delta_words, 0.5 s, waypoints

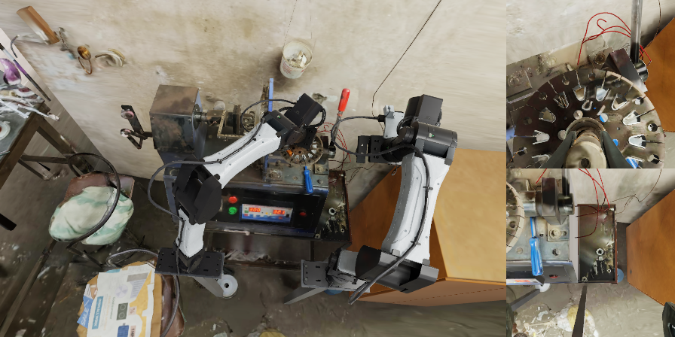R 343 632 396, 4 89 45, 100 0 -8, 98. L 168 721 519, 37 78 51, 87 -10 -48, 16. Camera 1266, 2 88 48, 100 -2 0

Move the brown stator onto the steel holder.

R right 0 L right 12 up 24 away 29 tipaway 6 ccw 2 tipright 7 close 16
